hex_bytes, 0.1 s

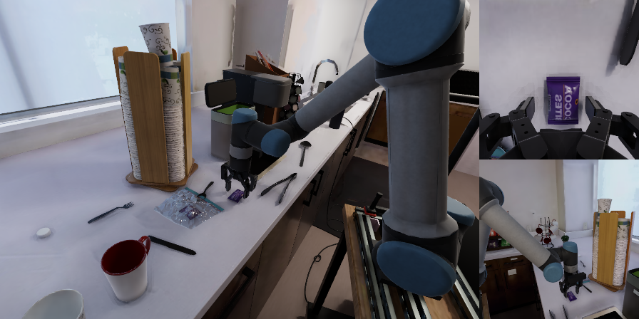R 32 512 684, 0 100 0, 86 0 -51, 64. Camera 536, 4 48 87, 100 -8 0

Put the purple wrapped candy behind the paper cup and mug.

800800800800800800402
